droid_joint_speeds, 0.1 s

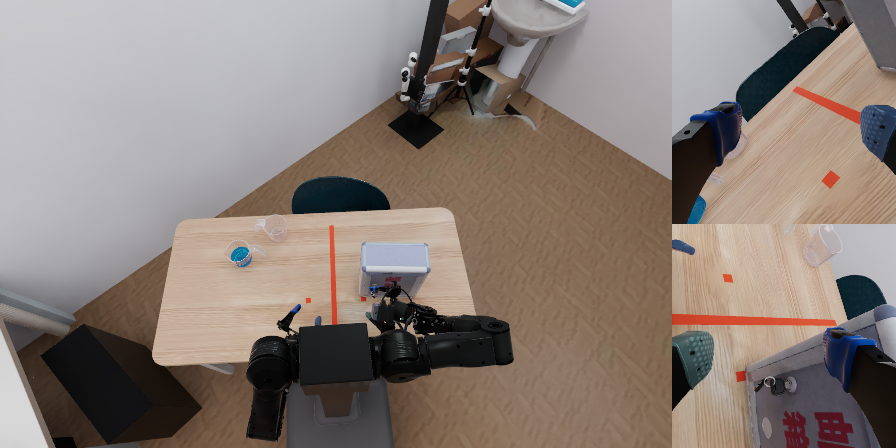R joints -6 101 -43 127 16 -9 24, 187 -114 245, 50 71 -50, 82 -19 54, 72. L joints 30 -11 6 82 32 13 -51, 188 86 144, 89 -45 3, -33 -71 -62, 79. Camera -115 -17 1320, 47 0 -88, -5 -100 -2

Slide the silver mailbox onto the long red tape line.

[0.01, 0.25, -0.37, -0.38, -0.11, -0.50, 0.50, 0.29, -0.07, -0.01, 0.10, 0.24, 0.41, 0.00, 0.39, 0.23]
